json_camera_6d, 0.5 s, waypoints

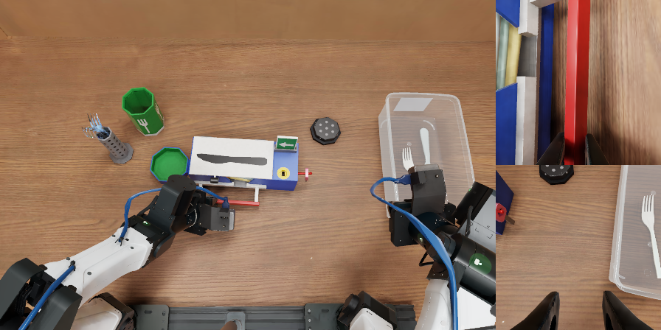R 286 78 661, -5 -24 97, 99 -11 3, 30. L -84 89 852, 46 -16 87, -5 98 21, 14. Camera 861, -1 -35 -94
{"right": {"position": [0.286, 0.078, 0.661], "rotation": [-0.103, -0.965, -0.240, 0.993, -0.113, 0.027], "gripper": 0.030}, "left": {"position": [-0.084, 0.089, 0.852], "rotation": [0.887, 0.136, -0.441, -0.048, 0.978, 0.205], "gripper": 0.014}}

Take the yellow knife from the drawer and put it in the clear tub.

{"right": {"position": [0.205, 0.065, 0.674], "rotation": [-0.455, -0.879, -0.143, 0.886, -0.464, 0.029], "gripper": 0.030}, "left": {"position": [-0.088, 0.130, 0.838], "rotation": [0.887, 0.137, -0.441, -0.048, 0.977, 0.206], "gripper": 0.008}}
